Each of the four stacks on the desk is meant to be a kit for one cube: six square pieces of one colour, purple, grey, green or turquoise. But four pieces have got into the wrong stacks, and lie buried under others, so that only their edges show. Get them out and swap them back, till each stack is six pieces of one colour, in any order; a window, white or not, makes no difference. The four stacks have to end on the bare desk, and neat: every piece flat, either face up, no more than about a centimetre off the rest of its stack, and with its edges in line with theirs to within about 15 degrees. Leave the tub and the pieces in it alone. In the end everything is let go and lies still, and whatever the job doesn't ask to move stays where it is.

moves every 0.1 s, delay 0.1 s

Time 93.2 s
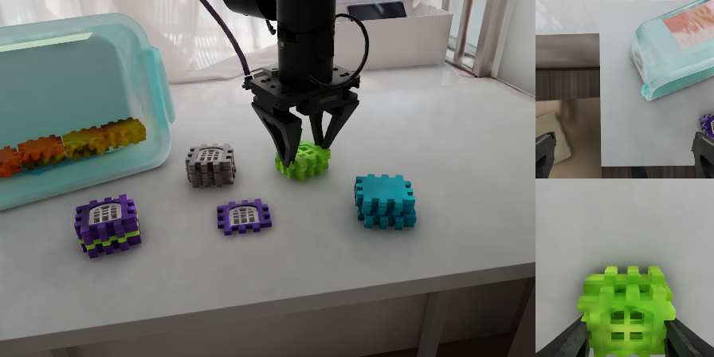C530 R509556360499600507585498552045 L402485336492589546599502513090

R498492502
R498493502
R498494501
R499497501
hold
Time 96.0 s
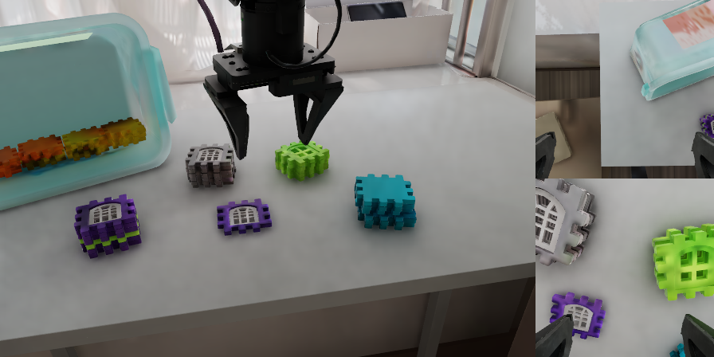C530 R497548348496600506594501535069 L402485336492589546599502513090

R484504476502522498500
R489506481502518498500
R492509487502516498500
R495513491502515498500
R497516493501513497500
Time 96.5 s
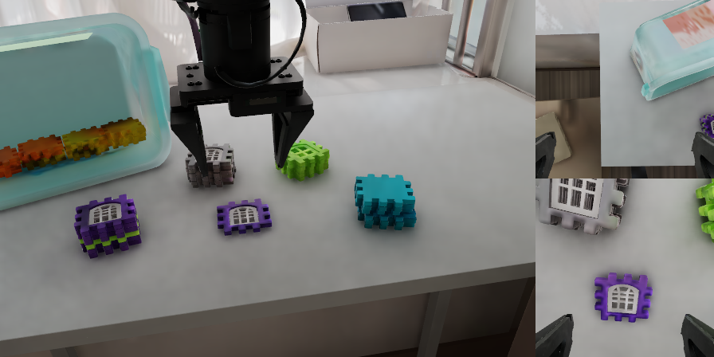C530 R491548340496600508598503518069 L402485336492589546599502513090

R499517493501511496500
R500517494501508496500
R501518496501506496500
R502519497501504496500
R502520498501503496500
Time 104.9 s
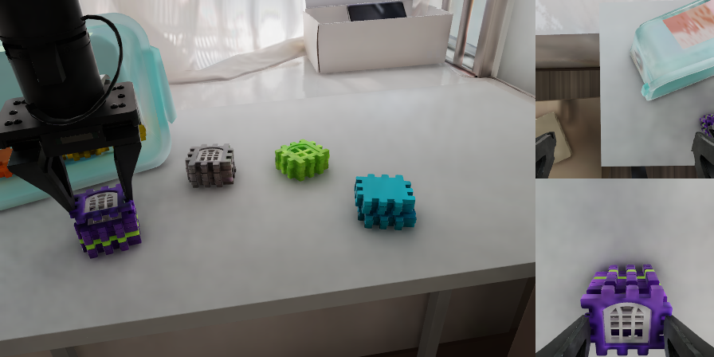C530 R459551331499600508595498530046 L402485336492589546599502513090

R498498500
R497496500
R498496499501500502529
R499496499501500501529
R499496499501500501519
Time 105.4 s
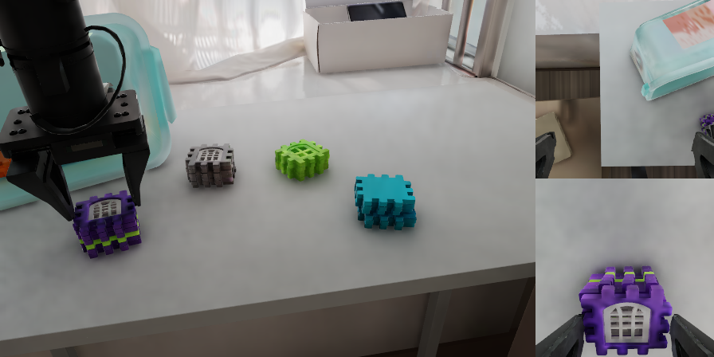C530 R459552331499600508595498530063 L402485336492589546599502513090

R499496499
R500496499
R500496500
R499499501
R497501502
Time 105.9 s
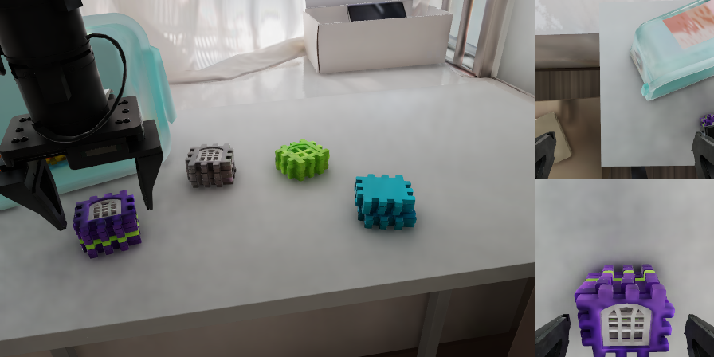C530 R460553330500600508595498531073 L402485336492589546599502513090

R497503502
R497505502
R497505502
R497507502
R499507502
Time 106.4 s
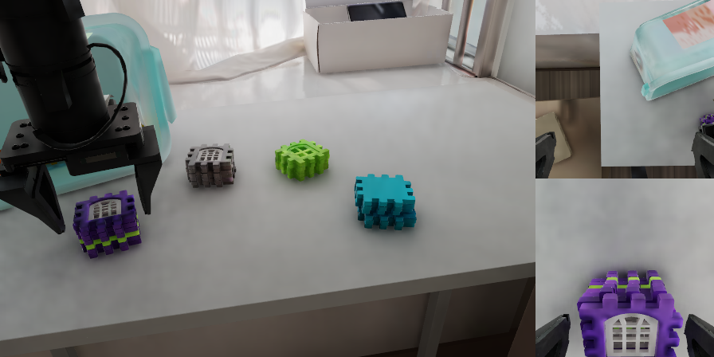C530 R459555330498600508595499530073 L402485336492589546599502513090

R499507501
R499508501
R500507501
R501507501
R501507501
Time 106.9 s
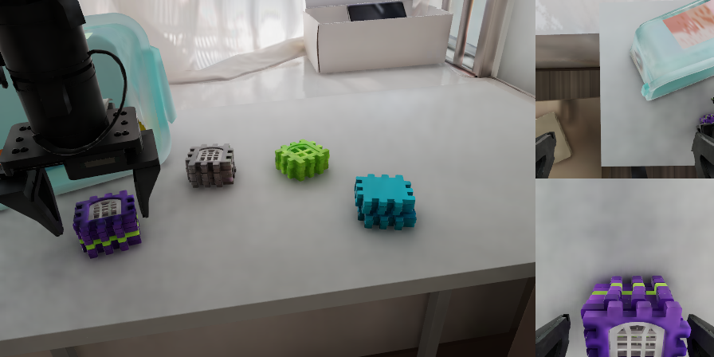C530 R458556330497600509595500530073 L402485336492589546599502513090

R501505501
R501505501
R501505501
R501505501
R501505501
R501505501
R501505501
R501504501
R501504500
R501503500
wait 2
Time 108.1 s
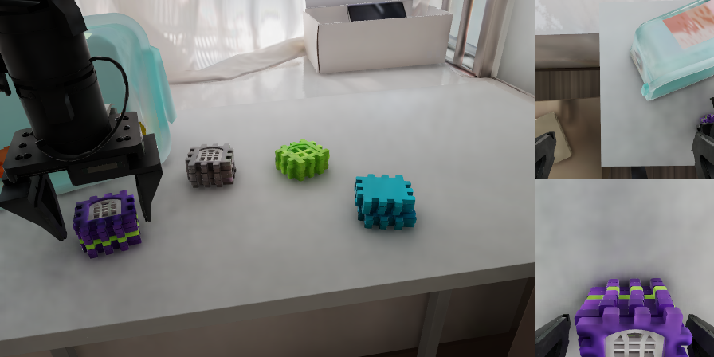C530 R459557330498600509595499530073 L402485336492589546599502513090

hold
R500500500500500500464
R500500500500500500464
R500501500500500500481
R500501500500500500492
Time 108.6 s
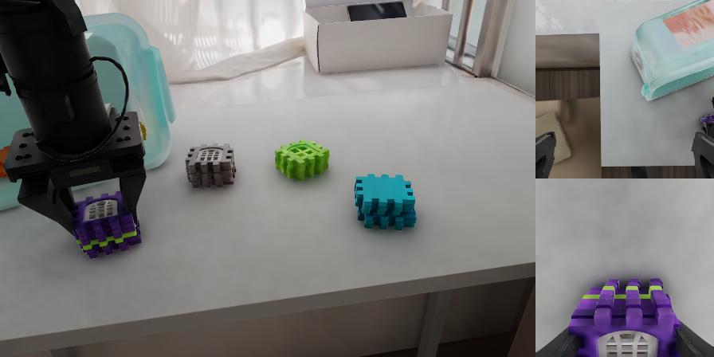C530 R459557331498600509595499530046 L402485336492589546599502513090

R500500500500500500492
R500500500500500500492
R500489500
R500478500
R512465506500498500490
R525456511499496500490
R539463515499494499490
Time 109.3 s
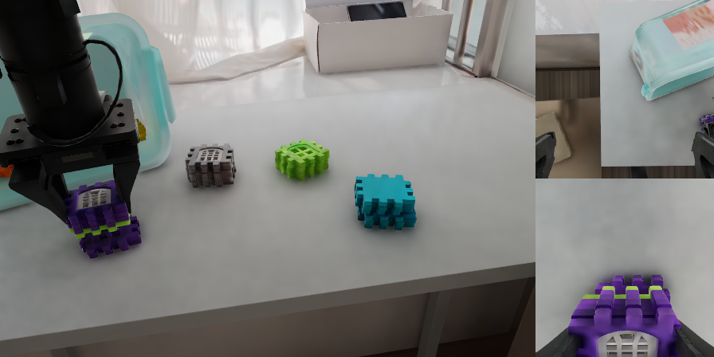C530 R460554331499600509595498532046 L402485336492589546599502513090

R543461521500493501490
R541464524501493504490
R535473525501492506490
R533480524501491506490
R531484524501491506490
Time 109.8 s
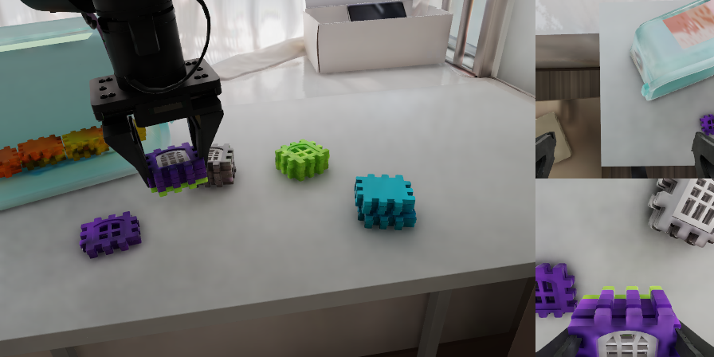C530 R477548338503600507593495535046 L402485336492589546599502513090

R530484525501491506490
R529483526501491507490
R529483526502490507490
R530484527502490507490
R529485527502490507490
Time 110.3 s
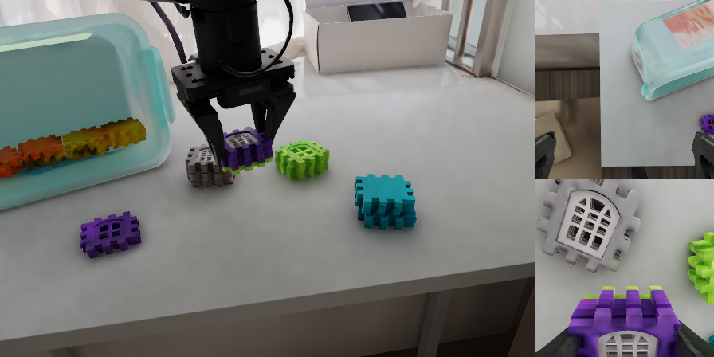C530 R493548349503600506591495541046 L402485336492589546599502513090

R526485526501490506490
R517485518501492506490
R512487514501492506490
R511488510501492506490
R510489510501493505490
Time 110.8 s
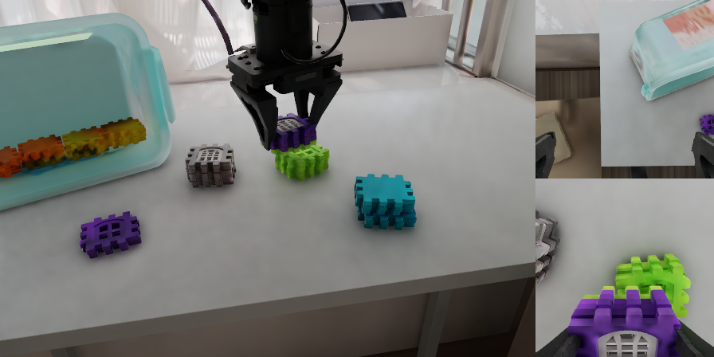C530 R504549358501600506589496546046 L402485336492589546599502513090

R508488509502494505490
R504486508502495505490
R502489504502496505490
R500490502501496505490
R500493501501497505490
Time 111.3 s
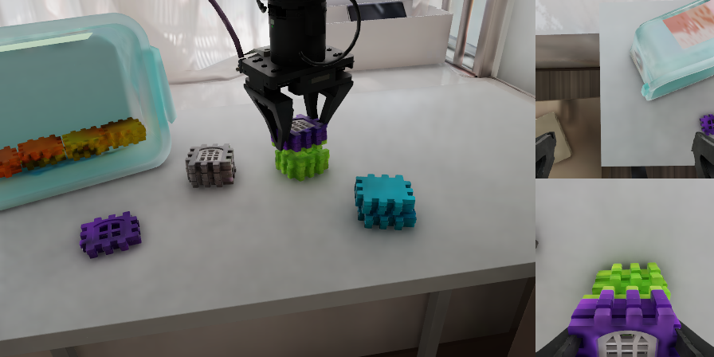C530 R507551361500600506586497551046 L402485336492589546599502513090

R500493502501498505490
R500493502501498505490
R499493502501498505490
R499494501501498504490
R498493500501499504490
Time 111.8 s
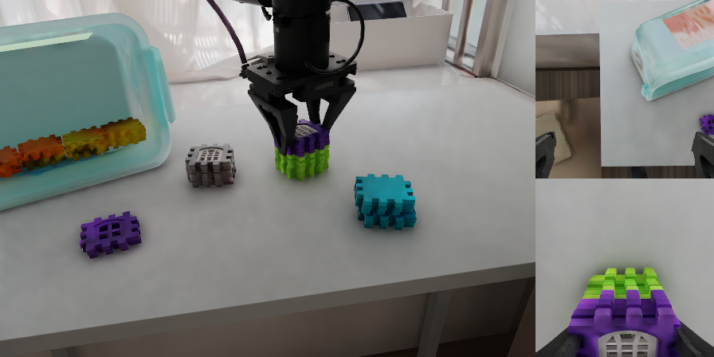C530 R508553361499600507586497551046 L402485336492589546599502513090

R499492499500499504490
R499492499500499504490
R500492498500499503490
R500491498500499503490
R500492498500499503490
R499492499500499503490
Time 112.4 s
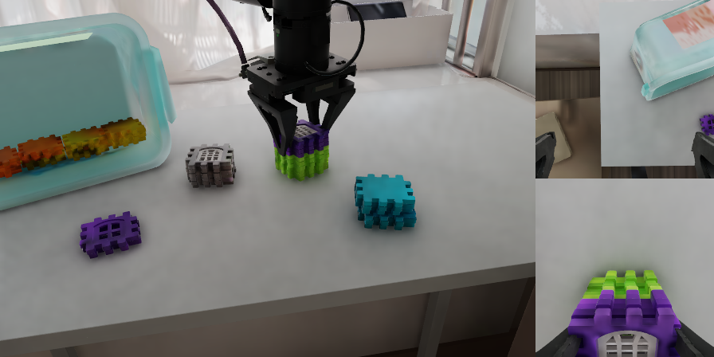C530 R508553362498600507586497552046 L402485336492589546599502513090

R499492499
R498492500
R499494501
R500497501
R500499500
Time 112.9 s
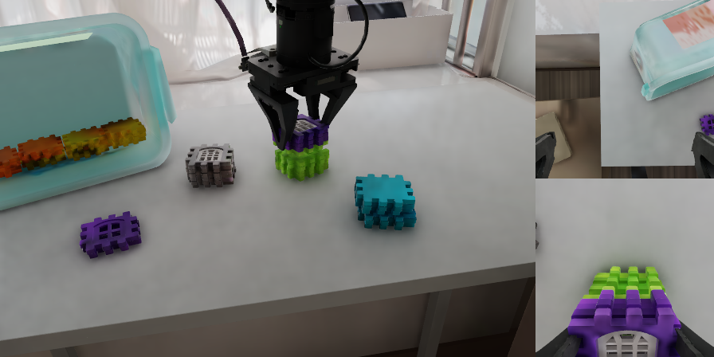C530 R508551361496600508585499552046 L402485336492589546599502513090

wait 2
R501502500
R501503500
R501504500
R501505500
R501504500
R501504500
R501504501500500500525
R500503501500500500525
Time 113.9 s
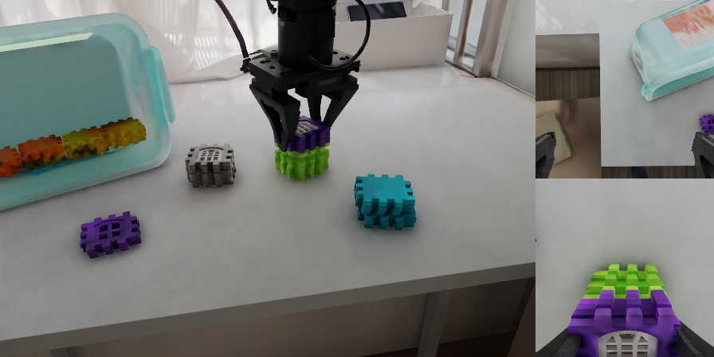C530 R508551361496600507585499552049 L402485336492589546599502513090

R500502501500500500517
R500502500
R500502500
R500502500
R500502499
R500502499
R500502499
R500502499
R500502499
R500502499
R500502500
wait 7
R500501500500500500467
R500501500500500500467
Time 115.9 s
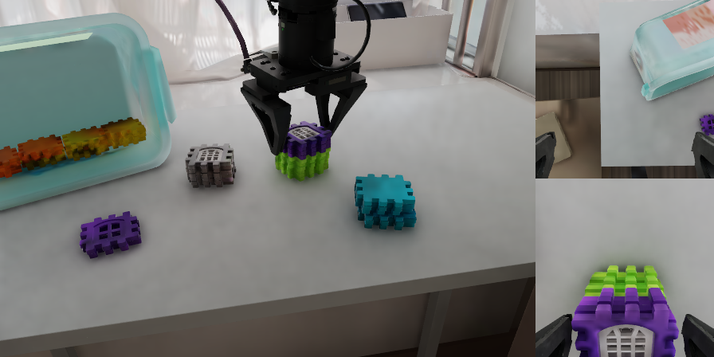C530 R508552361496600507585499552055 L402485336492589546599502513090

R500500500500500500482
R500500500500500500491
R500500500500500500491
R500500500500500500491
R500489499
R499478499
R488473491501502500490
R477469483501503501490
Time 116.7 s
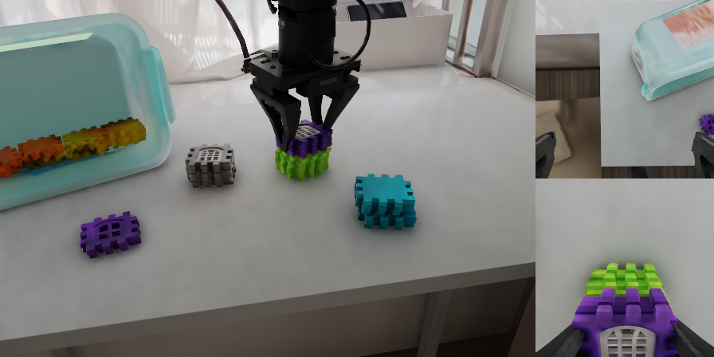C530 R508551361497600507585499552046 L402485336492589546599502513090

R478474481501504501490
R473480476501505501490
R472486476501507501490
R469489476501508501490
R465492475502508501490
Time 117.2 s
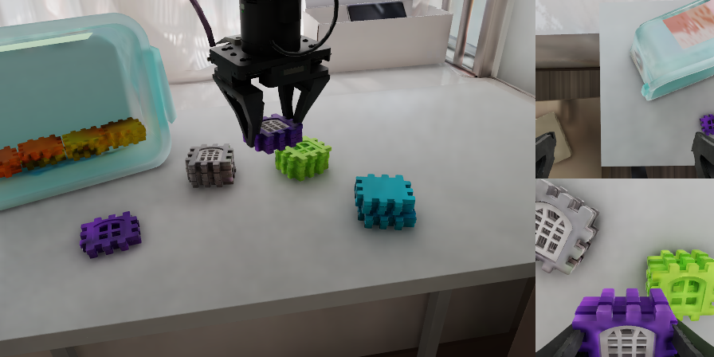C530 R498546353496600506587500550046 L402485336492589546599502513090

R464497475501508500490
R467500476501508498490
R467501478501509498490
R467500479501509498490
R467499480501509498490
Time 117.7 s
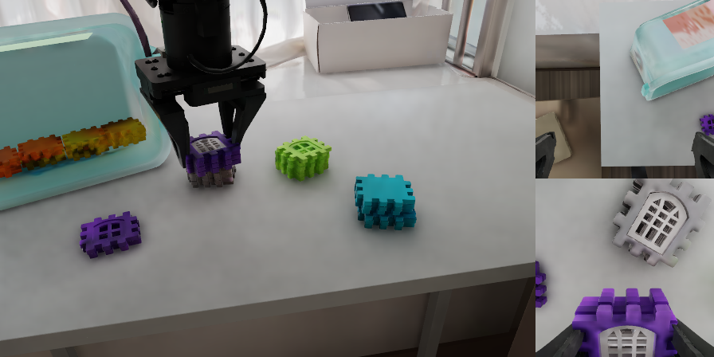C530 R482546342495600506589502546046 L402485336492589546599502513090

R466500481502509498490
R467501481502509498490
R471502482502508497490
R482500488501507497490
R488502491501507497490
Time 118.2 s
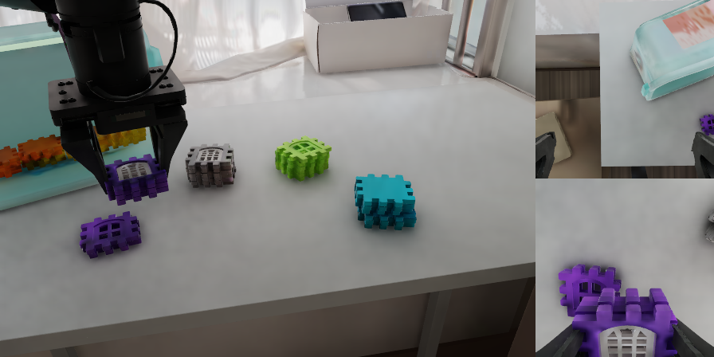C530 R464548334494600507592502540046 L402485336492589546599502513090

R491502493501506497490
R490503494502505497490
R490504494502504498490
R495502494502503497490
R499502496502503498490
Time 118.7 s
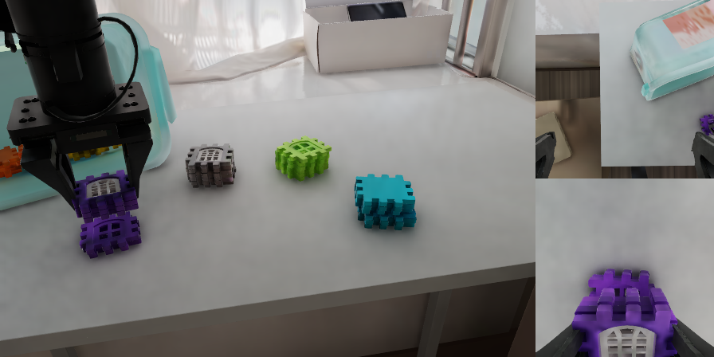C530 R460551332496600507593502536046 L402485336492589546599502513090

R500502500502503498490
R501505500502503498490
R500507500502502498490
R500505500503502499490
R499505500503501499490
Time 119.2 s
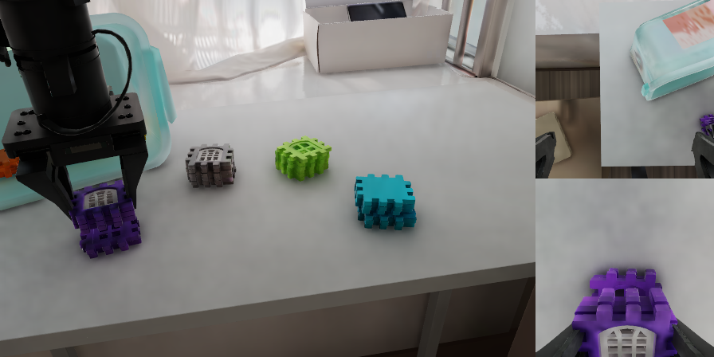C530 R459553331497600506594501534046 L402485336492589546599502513090

R499505501503501499490
R500504500
R501503501
R501502501
R501502501
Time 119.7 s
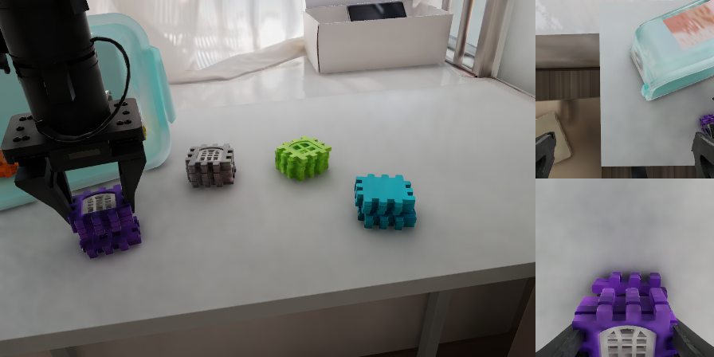C530 R459554331496600506594501534046 L402485336492589546599502513090

R501502500
hold
hold
hold
hold
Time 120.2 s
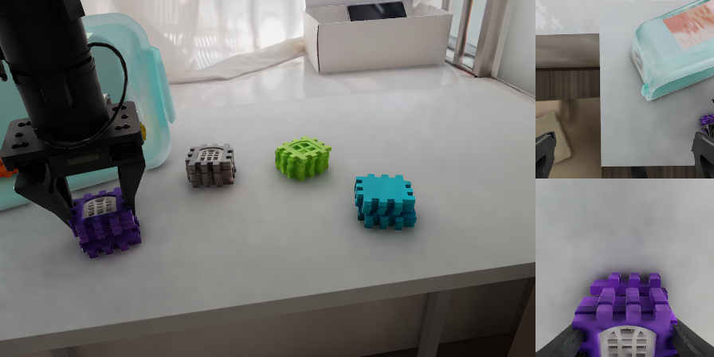C530 R459554330498600508594499533046 L402485336492589546599502513090

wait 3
R501501501
R502503501
R502504501
R502505501
R501502501
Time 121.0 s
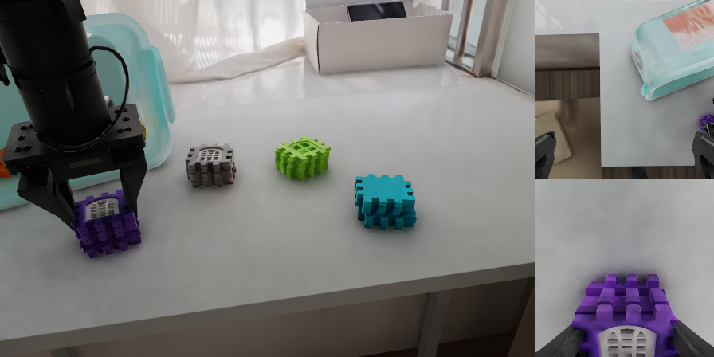C530 R459555330499600509594498533046 L402485336492589546599502513090

R500501502
R500501501500500501524
R500501501500500501524
R500500501500500501517
R499497501
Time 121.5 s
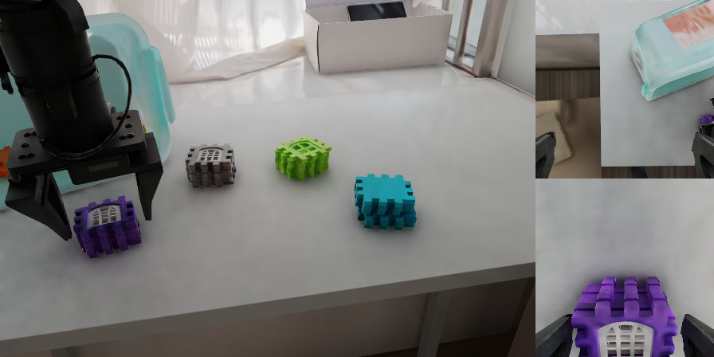C530 R459557330499600508594498533069 L402485336492589546599502513090

R498495501
R499496500
R500484500
R500471500
R502450500502500501500
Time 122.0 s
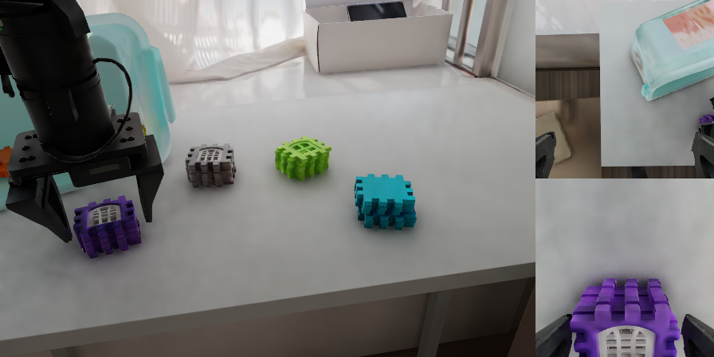C530 R459557330499600508594498533069 L402485336492589546599502513090

R503432501504501502500
R524431504506502501500
R545433508508503500500
R555446508508504499500
R547458513508504502500
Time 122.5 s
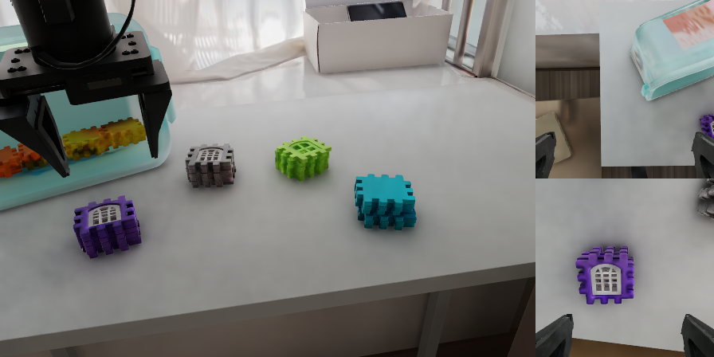C530 R467537330499599513595497532069 L402485336492589546599502513090

R539472517507503503500
R527486514505502502500
R525486512505501502500
R523484511506500503500
R524481510506500503500
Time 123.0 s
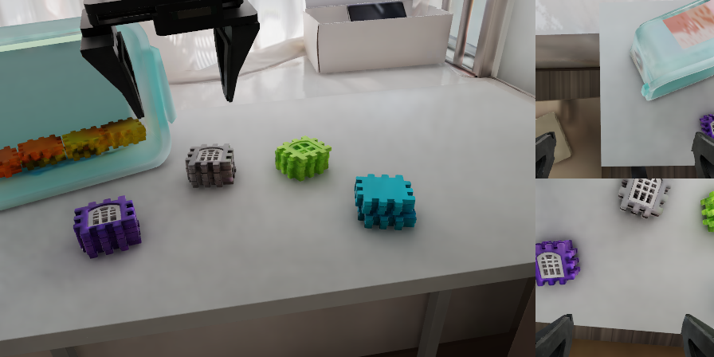C530 R482528334499598518596496528069 L402485336492589546599502513090

R518481510505500503500
R514484509505500503500
R513489507504500502500
R513491506
R511489507503500501500
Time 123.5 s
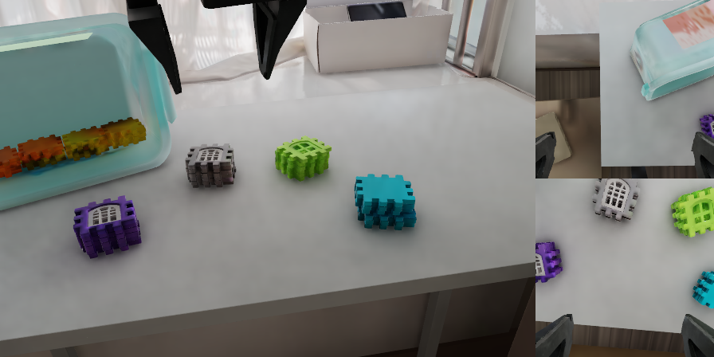C530 R490524335498598521596496526069 L402485336492589546599502513090

R510489506503500501500
R507491504
R508492504
R508491504
R510491505
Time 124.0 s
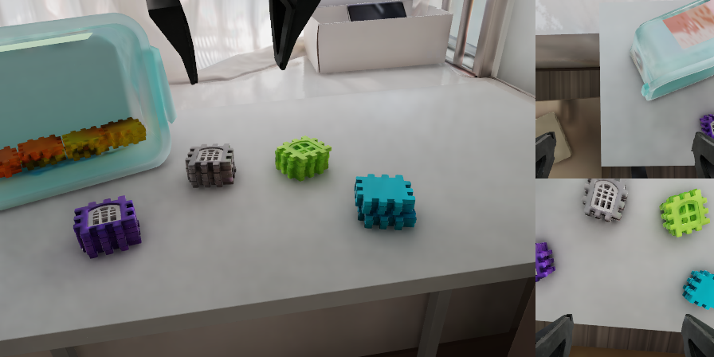C530 R494522336498597522596496526069 L402485336492589546599502513090

R508491505
R505492504
R503494502
R503495502
R502495502
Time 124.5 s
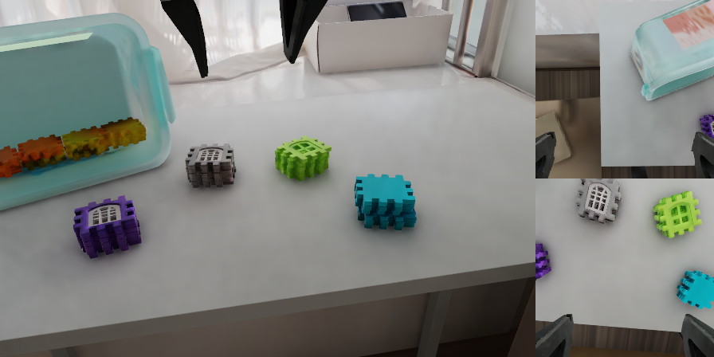C530 R495521337498597523596496526069 L402485336492589546599502513090

R502494502
R502495502
R501496502
R501498501
hold
hold
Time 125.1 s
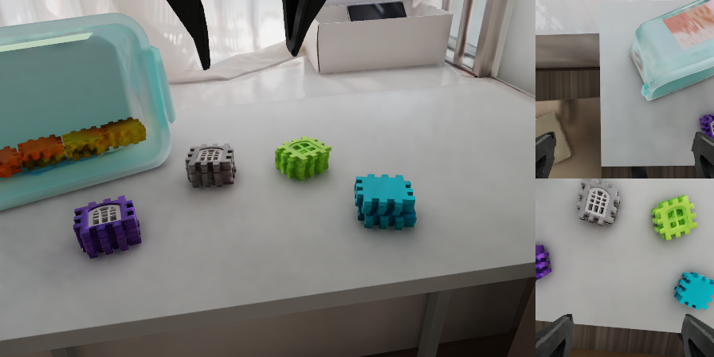C530 R495520337497597524596497526069 L402485336492589546599502513090

hold
hold
hold
hold
hold
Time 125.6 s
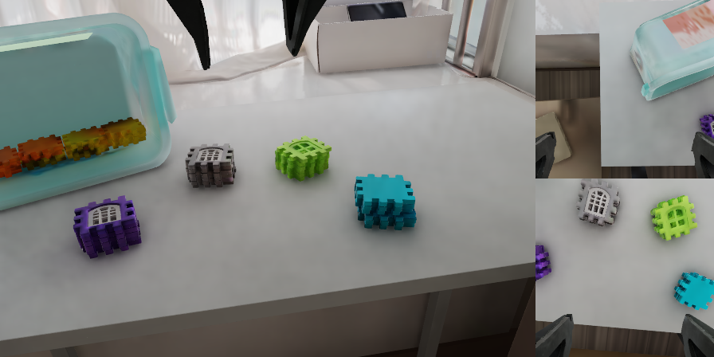C530 R495520337497597524596496526069 L402485336492589546599502513090

hold
hold
hold
hold
hold
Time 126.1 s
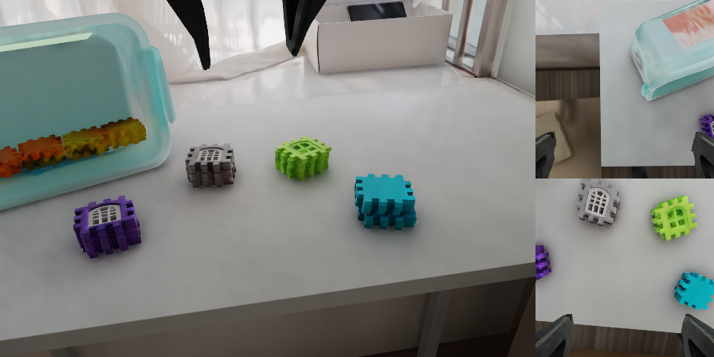C530 R495520337497597524596496526069 L402485336492589546599502513090

done
